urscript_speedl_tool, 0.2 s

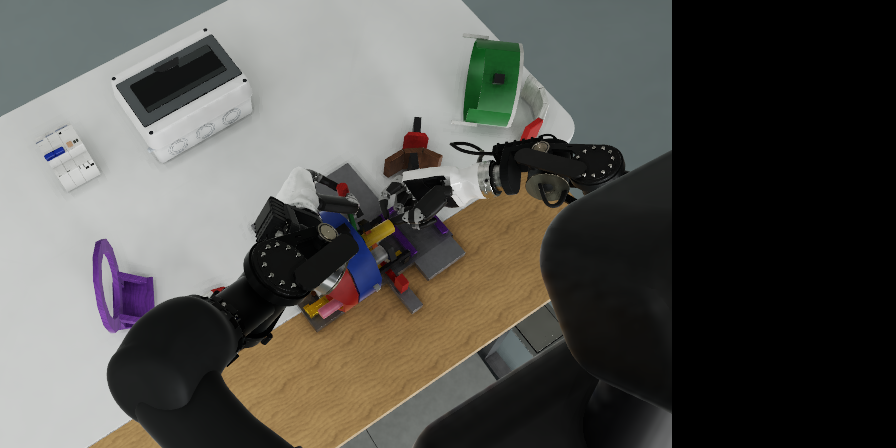R 78 1075 503, -78 -34 -53, -62 28 73, 3, tips -108 122 149, -121 154 165, -106 114 121, -122 112 104, -143 110 95. L 14 969 498, 75 44 49, -65 33 68, 15, tips 48 119 186, 51 170 197, 52 125 145, 71 130 131, 93 133 126. Camera 1173, 0 91 42, 100 0 0

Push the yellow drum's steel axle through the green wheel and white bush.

speedl(in_tool([0.000, -0.005, 0.013, 0.03, 0.02, 0.01]), a=5) # right
rq_move(249) # right
set_thumb([0.000, 0.000, 0.000]) # right
set_index([0.000, 0.000, 0.000]) # right
set_middle([0.000, 0.000, 0.000]) # right
set_ring([0.000, 0.000, 0.000]) # right
set_little([0.000, 0.000, 0.000]) # right
speedl(in_tool([0.000, 0.000, 0.000, 0.00, 0.00, 0.00]), a=5) # left
rq_move(255) # left
set_thumb([0.000, 0.000, 0.000]) # left
set_index([0.000, 0.000, 0.000]) # left
set_middle([0.000, 0.000, 0.000]) # left
set_ring([0.000, 0.000, 0.000]) # left
set_little([0.000, 0.000, 0.000]) # left
